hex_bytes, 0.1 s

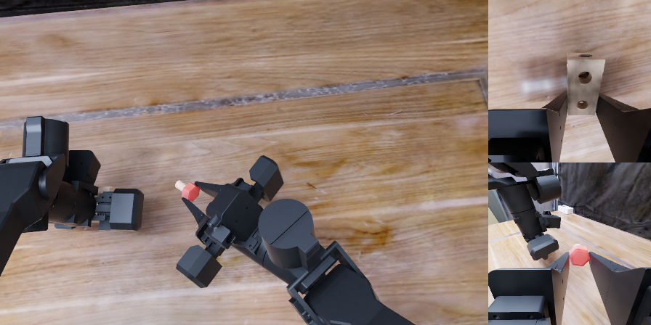R -73 595 196, -77 29 57, 59 -3 80, 21. L -243 721 204, 12 98 14, 99 -11 -6, 25. Camera 766, -1 92 38, 100 1 0

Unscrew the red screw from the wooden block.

8047EC81B803859805E038167BD81583478C7C0FFF
